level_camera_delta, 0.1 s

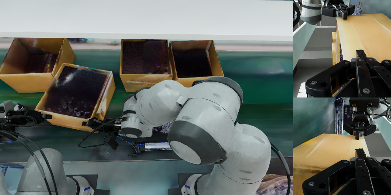R -283 800 299, -98 16 11, -15 -99 5, 0. L -470 803 337, 99 11 11, -10 99 -2, 0. Camera 942, 3 87 50, 100 -3 0

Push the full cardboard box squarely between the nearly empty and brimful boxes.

R507495519500503500501 L502492512500499500499
